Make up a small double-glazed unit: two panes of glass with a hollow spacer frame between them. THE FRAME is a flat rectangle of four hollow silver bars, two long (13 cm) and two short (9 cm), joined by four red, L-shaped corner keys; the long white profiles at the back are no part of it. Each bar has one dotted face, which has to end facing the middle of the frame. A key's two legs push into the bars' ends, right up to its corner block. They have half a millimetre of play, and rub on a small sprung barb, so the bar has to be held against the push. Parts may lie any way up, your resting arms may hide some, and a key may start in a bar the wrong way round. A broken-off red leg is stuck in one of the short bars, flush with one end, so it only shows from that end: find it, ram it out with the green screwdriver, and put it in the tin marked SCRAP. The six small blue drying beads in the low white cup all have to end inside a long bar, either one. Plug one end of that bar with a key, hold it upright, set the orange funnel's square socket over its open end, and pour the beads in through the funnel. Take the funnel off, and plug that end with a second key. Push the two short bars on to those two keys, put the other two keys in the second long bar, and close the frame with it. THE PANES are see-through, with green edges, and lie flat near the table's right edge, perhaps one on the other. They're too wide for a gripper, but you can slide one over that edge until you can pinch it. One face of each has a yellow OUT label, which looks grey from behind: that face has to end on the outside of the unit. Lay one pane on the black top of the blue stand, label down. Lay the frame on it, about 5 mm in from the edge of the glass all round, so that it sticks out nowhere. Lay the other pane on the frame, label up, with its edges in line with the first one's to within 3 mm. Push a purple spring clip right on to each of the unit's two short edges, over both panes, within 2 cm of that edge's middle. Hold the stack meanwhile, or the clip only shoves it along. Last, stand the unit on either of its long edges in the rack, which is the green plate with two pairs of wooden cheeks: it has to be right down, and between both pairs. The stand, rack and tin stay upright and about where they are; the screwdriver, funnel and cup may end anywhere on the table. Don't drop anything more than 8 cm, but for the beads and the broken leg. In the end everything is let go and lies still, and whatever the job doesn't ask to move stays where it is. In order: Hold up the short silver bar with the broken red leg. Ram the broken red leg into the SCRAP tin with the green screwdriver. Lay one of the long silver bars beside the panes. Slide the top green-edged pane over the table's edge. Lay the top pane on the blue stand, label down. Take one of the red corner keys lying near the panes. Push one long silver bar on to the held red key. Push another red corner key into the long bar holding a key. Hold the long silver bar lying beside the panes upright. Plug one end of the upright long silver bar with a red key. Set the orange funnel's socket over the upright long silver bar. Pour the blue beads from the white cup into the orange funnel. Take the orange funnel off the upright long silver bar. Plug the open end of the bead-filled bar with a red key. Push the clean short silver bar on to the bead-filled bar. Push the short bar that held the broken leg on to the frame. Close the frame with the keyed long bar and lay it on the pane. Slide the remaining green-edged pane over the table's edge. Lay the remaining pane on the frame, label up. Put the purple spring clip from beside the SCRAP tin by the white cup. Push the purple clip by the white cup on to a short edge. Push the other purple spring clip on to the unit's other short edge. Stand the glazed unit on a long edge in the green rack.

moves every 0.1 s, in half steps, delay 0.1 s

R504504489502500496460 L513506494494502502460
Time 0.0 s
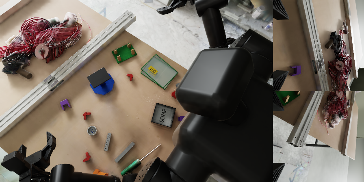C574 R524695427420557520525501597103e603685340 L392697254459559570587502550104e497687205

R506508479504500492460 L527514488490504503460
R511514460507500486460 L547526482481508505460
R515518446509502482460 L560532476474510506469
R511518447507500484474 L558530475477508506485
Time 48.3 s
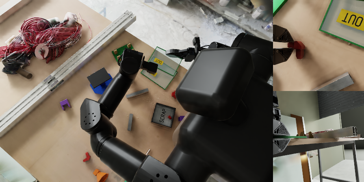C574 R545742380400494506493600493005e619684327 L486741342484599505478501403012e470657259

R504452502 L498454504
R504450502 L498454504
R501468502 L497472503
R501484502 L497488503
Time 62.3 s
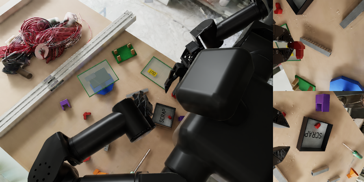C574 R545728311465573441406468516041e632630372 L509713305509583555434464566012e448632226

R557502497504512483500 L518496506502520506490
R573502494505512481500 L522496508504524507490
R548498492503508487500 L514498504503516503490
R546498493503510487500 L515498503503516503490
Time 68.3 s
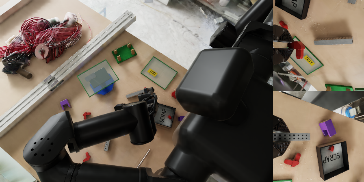C574 R571730312474586457410494543018e629606374 L521711308523582552473454585012e448617238

R452464540511492522490 L517488496496498493490
R451464538511490522490 L522482498498498491490
R450462537512488524490 L525480495498498488490
R451464538512490521490 L525480495498498488490e498488494
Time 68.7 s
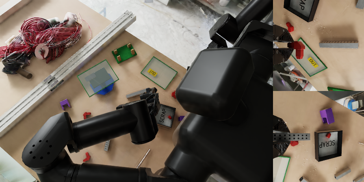C574 R562722319463584460410477536018e628598373 L524708307527582550469458585012e448617237

R453466537512488524490 L526478494496500485490e498484491
R447464539513484528490 L527470498497502484490
R465476529511490519490 L514478501499500490490
R466480528511488522490 L514478498499502490490
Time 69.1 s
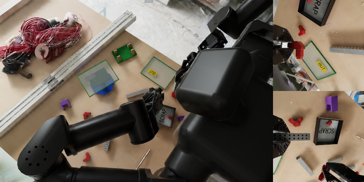C574 R553716324453580462412461526018e627594372 L530704306535580548466463586012e447616235

R461476528512482527490 L523474494497506484490
R460480533514480530490 L523472496499510483490
R459480529513480531490 L520474496498510486490
R465482521512478529490 L518482493497510487490
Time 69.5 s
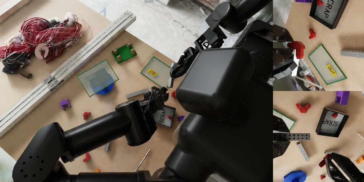C574 R545711330443573462419442510018e627593372 L536699305547576544467469589012e447615230

R469482518513478528490 L519484492500514487490
R468476511513476528490 L515488496499512490490
R467470507513474528490 L510490499498508491490e500492497
R464458504513474525490 L505490509501506494490
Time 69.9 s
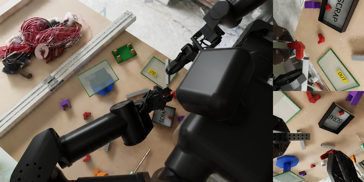C574 R540707332436565459431428494018e628596372 L540696303556573539472472592012e446615227

R464454501512476524490 L500494513500506497490
R473466502508484516490 L501496510
R479474499506488510490 L498498510
R479472494506486510490 L499496508
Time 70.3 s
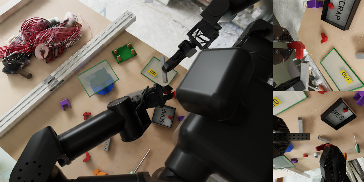C574 R534699332434558452445419477018e628596372 L540694305560571536475474593012e446614228

R481472495506488510490 L499496508
R483476498505490509490 L499496506
R486480496505492506490 L499498506
R489486499504496505490 L499498506
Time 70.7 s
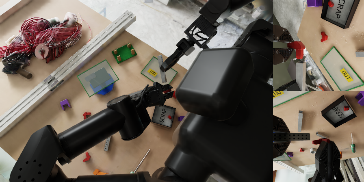C574 R531694331435556449452418470018e628596372 L540694306560571536475474593012e446613228

R492490496503496503490 L500498503
R493490498503496503490 L500498503
R492488496501494504490 L500498503
R492488494501494504490 L500496503
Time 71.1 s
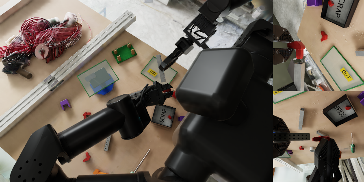C574 R529692330435556448455417467018e628596372 L540694307560571537475474593012e446613229

R490490498 L500496503
R494494499503498503490 L500498503
R496496498
R497498497
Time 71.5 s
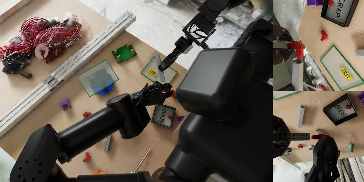C574 R528690330436555447457417465018e628596372 L540694307560571536475474593012e447613229

R499498498
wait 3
L499496506502502499490
L501494510502504499490
L495494519503504500490
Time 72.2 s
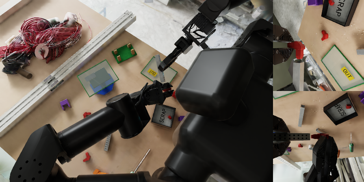C574 R528690330435555447457417465018e628596372 L540693308561571536476473593012e447613229

L495492522
L496494517
L497496513
L497496513
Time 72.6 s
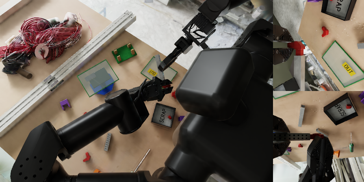C574 R528690330435555447457417465018e628596372 L539692311561570536477472593012e447613231

L496496514
L496496514
L497494513
L497494513
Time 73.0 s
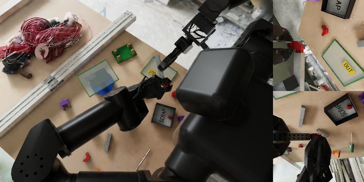C574 R528690330435555448457417465018e628596372 L539692313561571535477473594012e447613232

L497494513
L496494511
L496496508
L499498506
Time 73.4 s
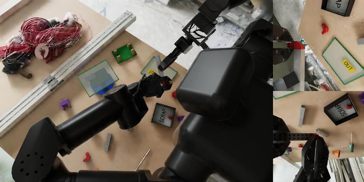C574 R528690330435555447457417465018e628596372 L538691314561570535477473594012e447612233

L499498506
L499496506
L498496504
L497496505
L497496505
L498496507
L498496507
L497496505
L497496505
L499496506
L498496507
R500500500500500500517 L498496507
R500500500500500500517 L498496507
R500500500500500500515 L498498504
R499504506502500499507
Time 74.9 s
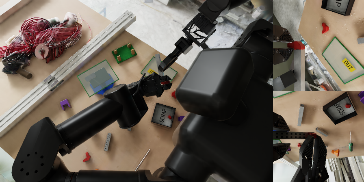C574 R528690329435555447458416465030e628596372 L538691315561570536477472593012e447612233

R499504506
R499502506
R499502506
R499502506
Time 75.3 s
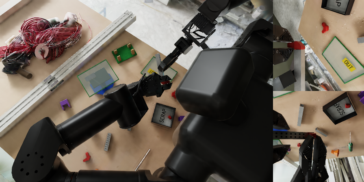C574 R528690329436555446458416465034e628596372 L538691315561570536477472593012e447612233

R509494514
R518488522
R533486533502504496500
R542484538499508493500
R539504525497518484500
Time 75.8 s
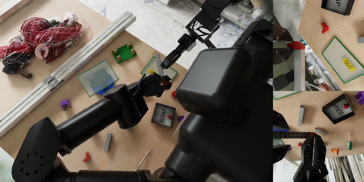C574 R532686332435554446457416467034e628590370 L538691315561570536477472593012e447612233

R531526513498524478500
R529538494494526477500 L498500501
R528542490491528474500 L500500500
R527544485491528474500 L499502498
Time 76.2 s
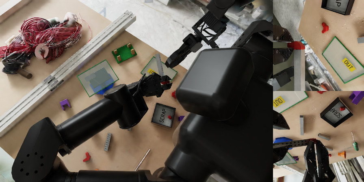C574 R538691333435561455441422479034e628583367 L538691315561570536477472593012e447612233

R525544487491528474500 L499504498
R527544485490530475500 L496510493495502504490
R527544485490528475500 L495518488492502506490
R528544484490528475500 L492526484491502510490
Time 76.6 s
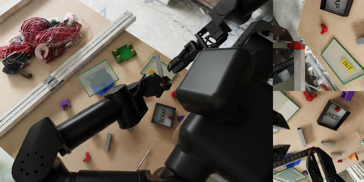C574 R542699331438570464425433499034e627584367 L538692314560572535478473594012e447612233

R524542485490528475500 L491532479489502512490
R524542482490528475500 L491538474486504514490
R524542482490528475500 L491542471484504516490
R526542481490528475500 L490542472484504516490
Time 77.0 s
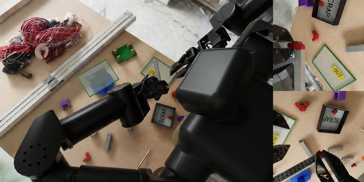C574 R546707329443577470418446517034e627587369 L536698311555578529481478596012e448611237

R524540482490528475500 L488542471484504516490
R524540482490528475500 L487544472484504516490
R522540482490528475500 L488544471484504516490
R522540482490528475500 L488542471484504516490
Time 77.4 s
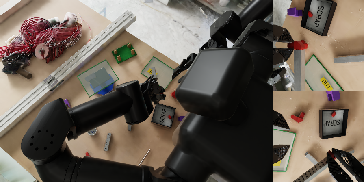C574 R551716326454585476415466541034e629596372 L533707304545587518486488598012e450609245

R519538482491528476500 L488542471484504516490
R517536483491526479500 L488540473485504513490
R514532486490522482500 L494536477488504510490
R508524494494516487500 L496526483491502508490
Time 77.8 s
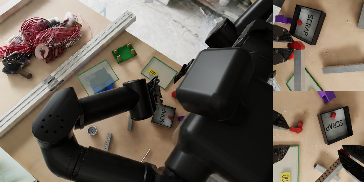C574 R556724322464591477421484559034e632609373 L530715299537593508489496599012e453609252

R506520498498514488500 L498518486492502506490
R507518499498512488500 L497514490494502505490
R505514496496510493500 L499512490e501518504
R503512500498510494500 L498510491497500503490e498522501
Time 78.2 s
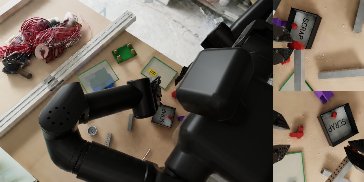C574 R558728320470593478426493567034e632618373 L529719297533594503491500600012e455610256

R505514503499508493500 L502508493497500503490
R501510504499506496500 L502504496
R502510506499506496500 L503504497
R504512505501506494500 L502506496496500501490
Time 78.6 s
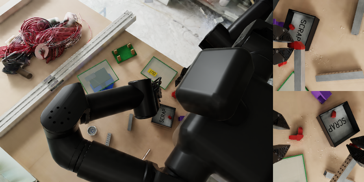C574 R559730319473593477430497571034e632622373 L529720296531595502491501600012e455612256

R505512503499506493500 L501508494
R501506504 L499504496e499516498
R499504508 L500502497e497516497
R501502507 L504500499
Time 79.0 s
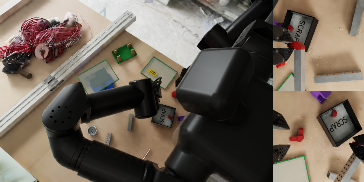C574 R559731319475594477432500573034e632624373 L528721295530595500491502600012e455613257

R502502506
R502504506
R501504507
R501502507
R502502506
R502502506
R502502506
R502502506
R502502506
R502502506
R501502504
hold
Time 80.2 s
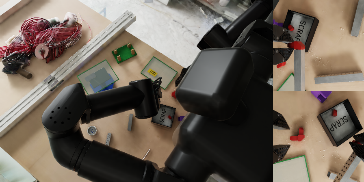C574 R559731319475594477432500573034e632625373 L529721295531595500491503600012e455614256

hold
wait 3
R496510498
R492520496
R491532489498502501500
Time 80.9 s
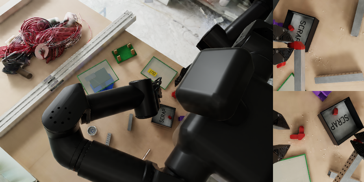C574 R558733320475594478432499573034e632627373 L529721295531595500491503600012e455614256

R490540485
R494536484
R497528487
R501518492
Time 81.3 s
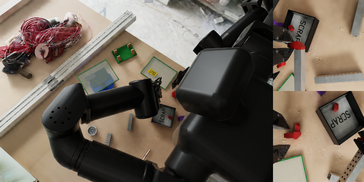C574 R556739318474594478432498574034e632635371 L529721295531595500491503600012e455614256

R502512493
R503506495499500498466
R502502496499500498466
R503500497500500500475
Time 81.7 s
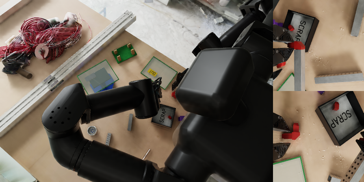C574 R556741318474594478432499574019e631638370 L529721295531595500491503600012e455614256

R502500499500500500488
R503500497500500500488
R503500497500500500488
R503482497
R503466497
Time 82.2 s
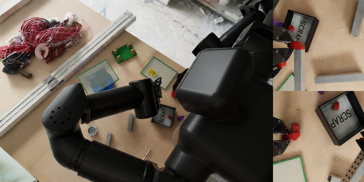C574 R556741318474594478433499574012e631637370 L529721295531595500491503600012e455614256

R500454500
R497454503
R497472503
R497490503
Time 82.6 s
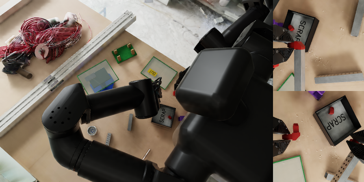C574 R556733317474594477433499574012e631633372 L529721295531595500491503600012e455614256

hold
hold
R489490499497502500490 L498498491497496503490
R476482499496504501490 L497498481495492504490
R446474498493506504490 L498494470493488504490
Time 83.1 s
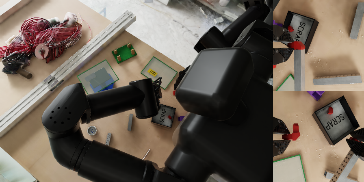C574 R555732317475594477433500575012e631633372 L528721294529596499488504599012e455615256

R431472495490508503490 L497492459488482505490
R431476498491506505490 L497492466491484505490
R430480494491506505490 L500490466491484505490
R427484488488506502490 L498490460488482505490e496528493
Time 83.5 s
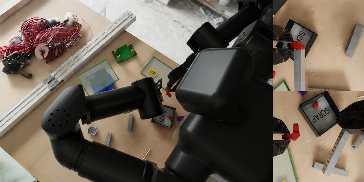C574 R544727316473592472437505577012e626641372 L527720286526596495477511597012e455617256

R420484486487506503490 L497490459488482505490e496526493
R419488481488504505490 L498492460488482505490
R423492476487502503490 L495492460488482505490
R428492469486502502490 L495492463488480505490
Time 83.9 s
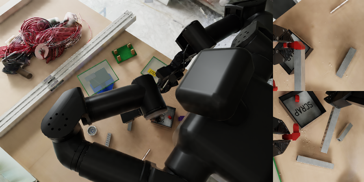C574 R530725313471589465439511579012e617654370 L526718276523597489464518592012e454620255

R429494468486500502490 L495492460487480506490e500478503
R430496462486498502490e432530497 L492492460488480507490e501468504
R432500465487498500490e432524497 L485494460489482509490
R432500465487498500490 L485494460488480507490
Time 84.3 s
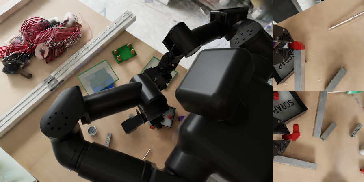C574 R519724307471585457439518577012e606662368 L526716268522596484453525585012e454618255

R433500460487498500490 L488492458488480507490
R436502457487496500490 L488492461488480507490
R440504453487494500490 L490494459488482507490
R442506452487494500490 L488494461488482507490
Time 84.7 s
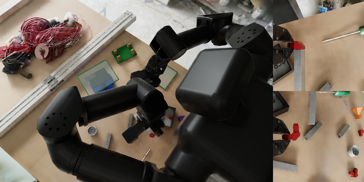C574 R504724298472581448437525574012e591668365 L525714259520595477439530574012e454614254

R443506451489494499490 L489494462488482507490
R449512451489494499490e439506486 L491496474492486506490
R456512453490492501490e447502487 L493498482495492504490
R468514462493494498490 L495498488497494503490e494504490
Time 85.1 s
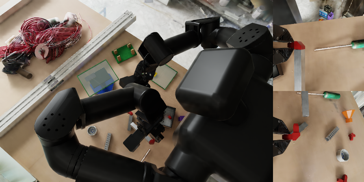C574 R494726289474576441434531569012e580670362 L524713252519594473431532565012e453612252

R473510468494496499490 L495498491
R486506470494496499490 L498500494
R495504473
R499502474
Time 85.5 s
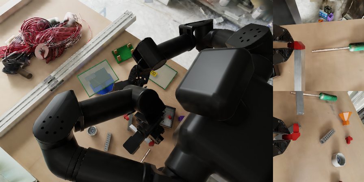C574 R489728283476574437433534566012e575671359 L523712250518594472429533563012e452612250

R502504477497498500490
R505504481
R503502487
R504500489
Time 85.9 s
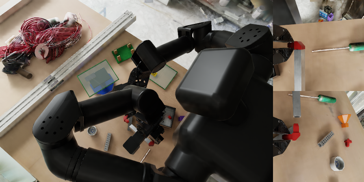C574 R489728280477574436432534565012e574672358 L523712250518594472429532563012e452612250

R507498489
R510494487
R508494488
R505498491
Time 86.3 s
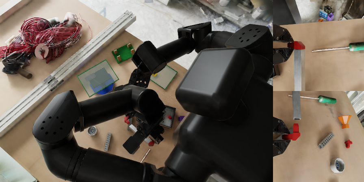C574 R491728279477574437432534565012e574673357 L523712250518594472429532563012e452612250

R501498494
R499498496
R500498497
R500500497
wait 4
R502500493499498498490
R502502490
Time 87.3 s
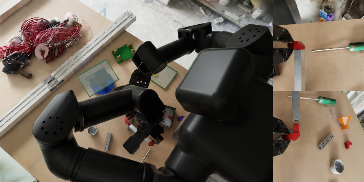C574 R491727278477574436432534565012e574673357 L523712250518594472429532563012e452612250

R504502489
R507500489500498500490
R510498487
R507498486
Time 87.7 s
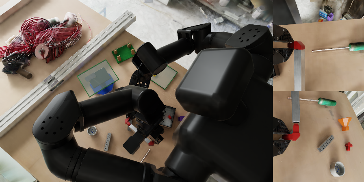C574 R492727277478573436431535564012e574674357 L523712250518594472429532563012e452612250

R508498488
R509496490
R506496492
R502498496
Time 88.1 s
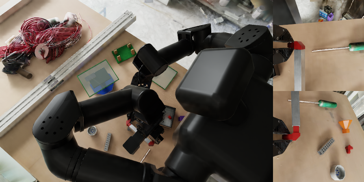C574 R493727275478573436431535563012e574674356 L523712250518594472429532563012e452612250

R500498500
hold
R502496496
R505494493
R508494491
R509494490
